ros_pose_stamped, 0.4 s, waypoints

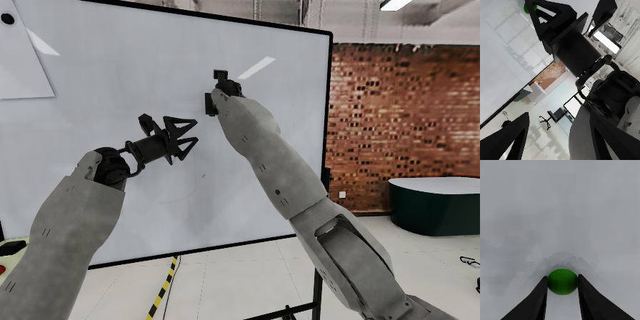R 817 139 1416, 97 25 0, 25 -97 0, 30. L 637 186 1331, 57 -75 35, -66 -16 73, 60. Base. Camera 135 59 1333, 99 0 -16, 0 -100 0
right_pose: {position: {x: 0.8168, y: 0.1388, z: 1.4164}, orientation: {x: -0.701, y: -0.092, z: -0.702, w: 0.089}}
right_gripper: {position: 0.0296}
left_pose: {position: {x: 0.6367, y: 0.1861, z: 1.3308}, orientation: {x: 0.572, y: -0.008, z: 0.503, w: 0.648}}
left_gripper: {position: 0.0597}
base: {forward: 0.0000, left: 0.0000, turn_left: 0.000}

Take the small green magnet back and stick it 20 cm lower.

right_pose: {position: {x: 0.8192, y: 0.1356, z: 1.4143}, orientation: {x: -0.700, y: -0.091, z: -0.703, w: 0.087}}
right_gripper: {position: 0.0246}
left_pose: {position: {x: 0.6367, y: 0.1866, z: 1.3289}, orientation: {x: 0.573, y: -0.008, z: 0.503, w: 0.647}}
left_gripper: {position: 0.0612}
